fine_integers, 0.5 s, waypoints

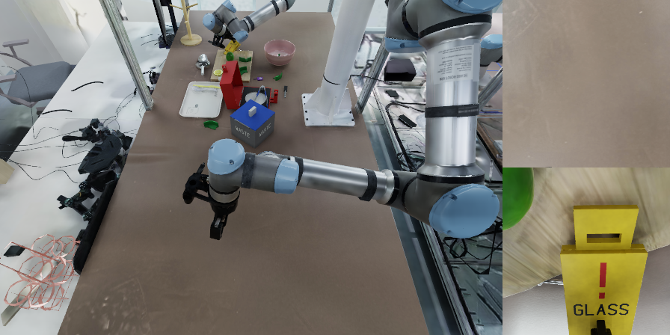R 549 -601 77, -38 -62 -68, 86 -52 0, 8. L 475 804 275, 11 5 -99, -21 -97 -7, 87. Camera 377 1125 1005, 2 -58 -81, -100 -3 0
54882,-60133,7683,22401,12636,-9719,849,47482,80435,27546,-30584,3332,-1657,8697

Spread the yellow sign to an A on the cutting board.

55607,-58480,9429,19913,11216,-12614,6,47482,80436,27548,-30584,3331,-1658,8711
